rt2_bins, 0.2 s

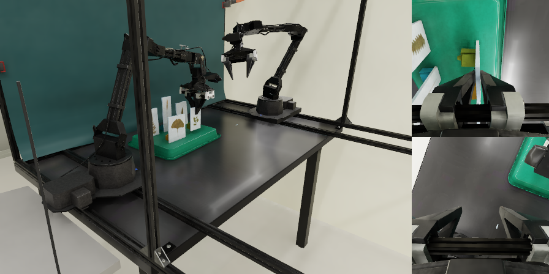R 16 -205 263, -33 36 -87, 90 41 -17, 60. L 84 0 136, 0 4 -100, -100 -1 0, 5. Camera -745 899 493, 61 -71 -36, -76 -65 0

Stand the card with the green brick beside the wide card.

0 128 128 128 128 128 128 2 128 129 125 129 128 128 255
